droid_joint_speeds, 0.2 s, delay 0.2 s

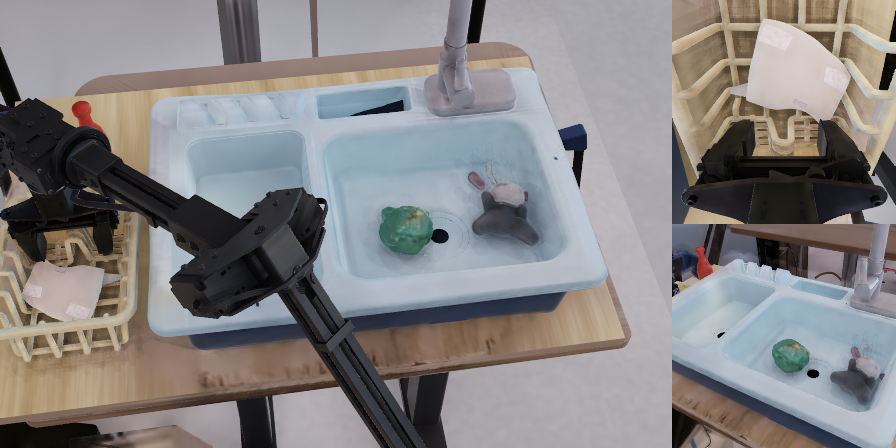R joints 40 41 -31 -2 80 42, 345 289 9, -1 -1 -100, 3 100 -1, 55. Camera -196 120 722, 59 -9 -80, -16 -99 0

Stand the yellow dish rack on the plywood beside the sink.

[0.02, -0.11, -0.11, 0.00, 0.21, 0.01, 0.00]
